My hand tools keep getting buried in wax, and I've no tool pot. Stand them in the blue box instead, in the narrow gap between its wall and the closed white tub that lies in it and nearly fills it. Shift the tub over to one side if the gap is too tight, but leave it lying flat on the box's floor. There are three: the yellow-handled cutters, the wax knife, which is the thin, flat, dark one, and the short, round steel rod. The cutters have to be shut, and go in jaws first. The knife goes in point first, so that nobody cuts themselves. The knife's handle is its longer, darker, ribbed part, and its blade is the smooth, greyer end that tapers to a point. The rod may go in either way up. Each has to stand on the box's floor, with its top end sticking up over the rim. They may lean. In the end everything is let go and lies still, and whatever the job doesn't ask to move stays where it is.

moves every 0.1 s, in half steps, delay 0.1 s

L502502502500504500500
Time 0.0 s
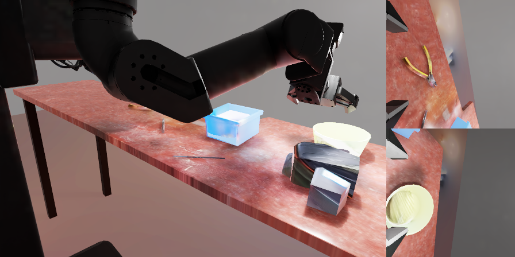C521 R581548422547558567581501442107e480514350 L436551509575559531540497408107e344487431

L504504504500508502500
L506506510502518504500e479492557
L507508514502526504500e477492573
L509512516502532506500
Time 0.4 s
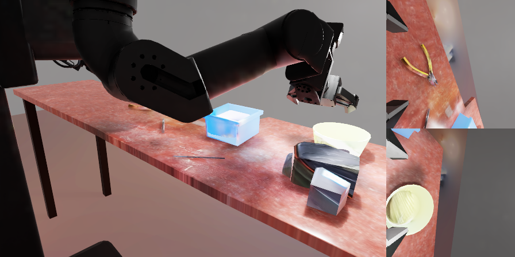C521 R581548422547558567581501442107e480514350 L437553511577560521528498404107e342487440

L511514521502536506500
L513512525504538508500
L513514525504538508500
L515514523504538506500
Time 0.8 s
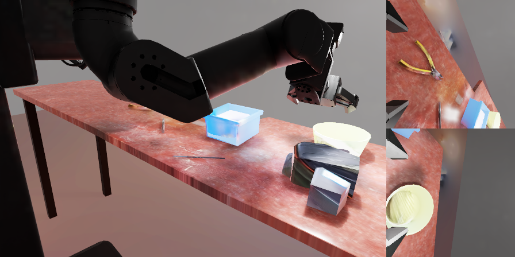C521 R581548422547558567581501442107e480514350 L439555514577564501501500400107e342487457

L513516523504538506500
L513514521502538508500
L513514523502538508500
L509508516502522504500
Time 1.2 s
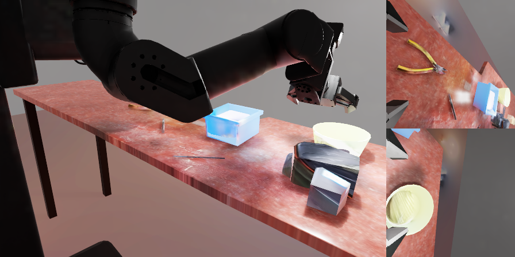C521 R581548422547558567581501442107e480514350 L442558518571568480473500404107e345487473

L507508514502518504500
L506510508502524504500
L509506516504522504500
L506506510502512502500
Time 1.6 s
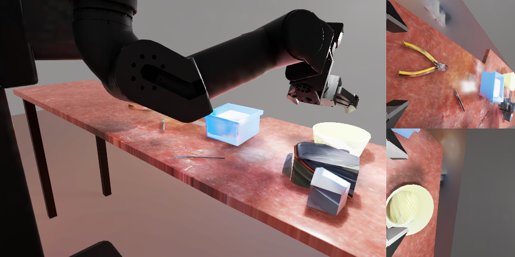C521 R581548422547558567581501442107e480514350 L443560520566570471460501409107e349487482

L506504508500510502500
L504506506500514504500
L506504510502516502500
L504504508502512502500
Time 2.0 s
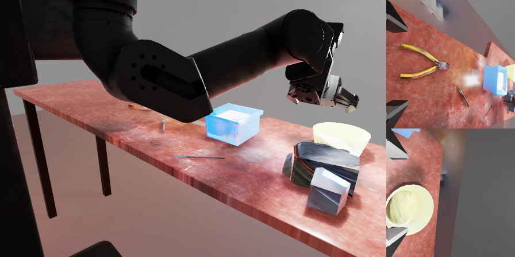C521 R581548422547558567581501442107e480514350 L444561522562571466451500413107e353487486

L504504508502510502500
L504504506500510502500
L502502504
L502500502
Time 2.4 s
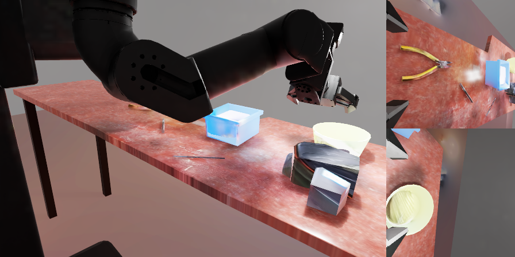C521 R581548422547558567581501442107e480514350 L444561523559572462446500416107e356488489

hold
hold
L506510498
L512520495
L523532489500502500500
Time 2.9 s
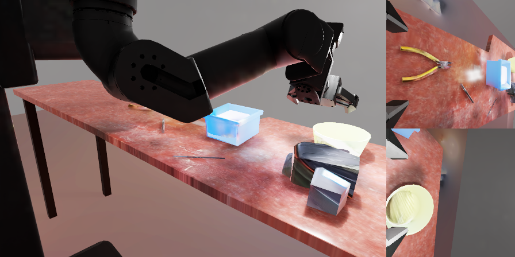C521 R581548422547558567581501442107e480514350 L445563522558572462446500416107e358489489

L529540485
L529540487500502500500
L523536489
L518528493
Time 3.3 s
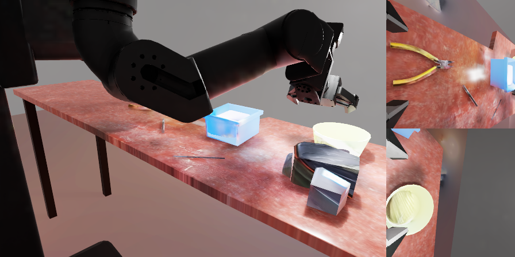C521 R581548422547558567581501442107e480514350 L450571520557573461444499417107e362493489

L512518495
L508516498500500498495
L506516498500502498495
L506516496
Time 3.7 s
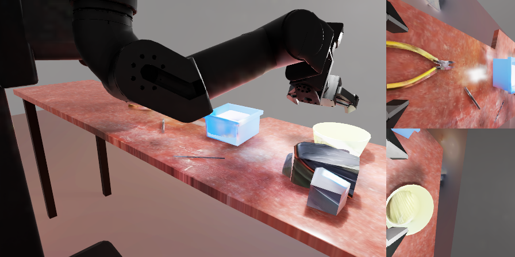C521 R581548422547558567581501442107e480514350 L451575519557572461444500417103e365496488

L504508498
L504506498
L504508498
L502506498500500500483
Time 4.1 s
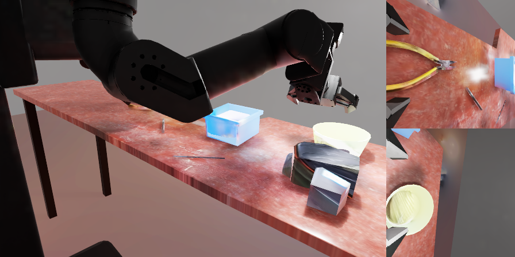C521 R581548422547558567581501442107e480514350 L452577519557572461444500417102e367497488

L502502500500498500483
L502500500500498500487
hold
hold
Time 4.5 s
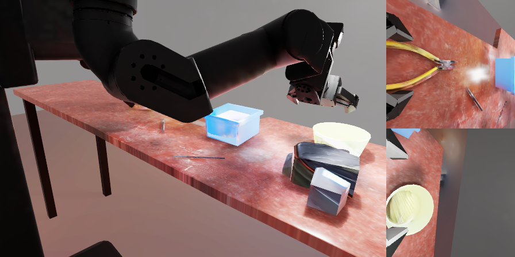C521 R581548422547558567581501442107e480514350 L452577519557572461444500417085e367497488

hold
hold
L498496502500500500483
L496494502500500500483
L494494504500500500471
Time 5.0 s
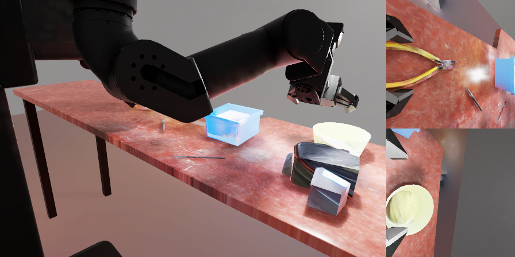C521 R581548422547558567581501442107e480514350 L452576519557572461444500417071e367497488

L494494504500500500480
L496496502500500500460
L498500502500500500460
L498500502500500500460
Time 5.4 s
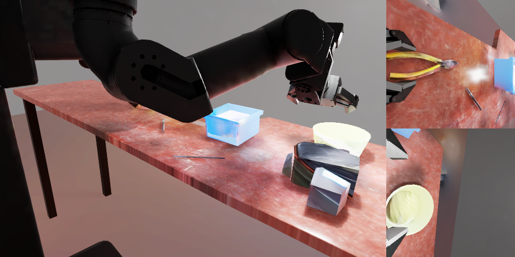C521 R581548422547558567581501442107e480514350 L451576519558572461444500417054e366496488

L500500502500500500460
L500500502500502500460
hold
hold
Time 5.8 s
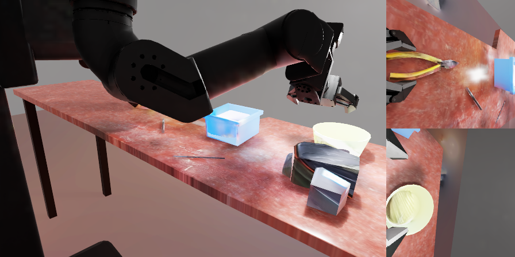C521 R581548422547558567581501442107e480514350 L451576520557572461444500417054e366496488

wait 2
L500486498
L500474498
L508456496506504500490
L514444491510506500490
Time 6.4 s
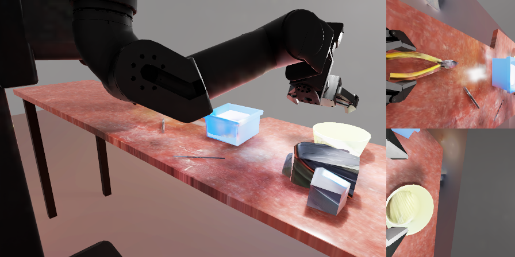C521 R581548422547558567581501442107e480514350 L452571519556573461443500418054e364494489

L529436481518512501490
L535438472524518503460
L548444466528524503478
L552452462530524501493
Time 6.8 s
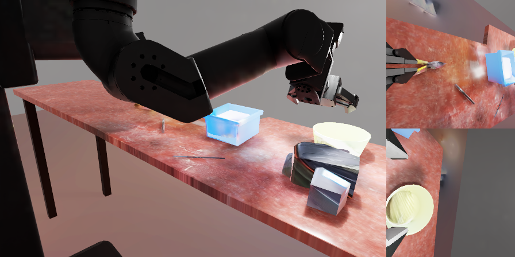C521 R581548422547558567581501442107e480514350 L459559515550580468434512426000e361490492

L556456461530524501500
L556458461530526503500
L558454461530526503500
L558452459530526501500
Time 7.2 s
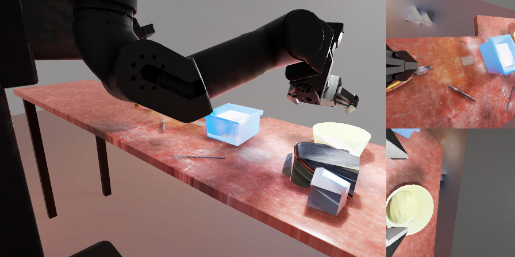C521 R581548422547558567581501442107e480514350 L469551508543588479421524443000e365489496

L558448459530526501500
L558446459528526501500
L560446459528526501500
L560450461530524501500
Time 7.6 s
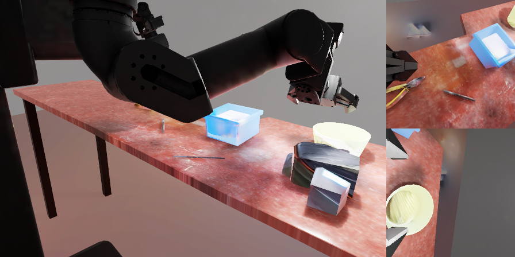C521 R581548422547558567581501442107e480514350 L480541500537592491412532465000e375492499

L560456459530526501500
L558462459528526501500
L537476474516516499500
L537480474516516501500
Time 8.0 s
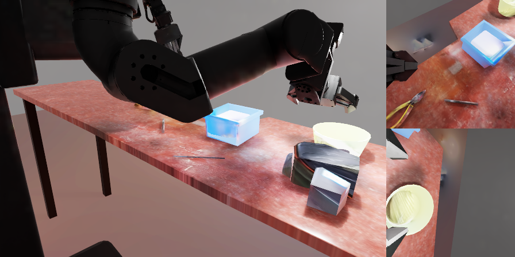C521 R581548422547558567581501442107e480514350 L490534494536593503408536485000e388495501

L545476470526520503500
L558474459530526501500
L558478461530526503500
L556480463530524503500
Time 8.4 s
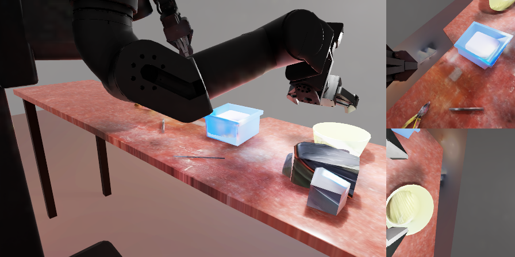C521 R581548422547558567581501442107e480514350 L500529487535592517406534508000e401496501

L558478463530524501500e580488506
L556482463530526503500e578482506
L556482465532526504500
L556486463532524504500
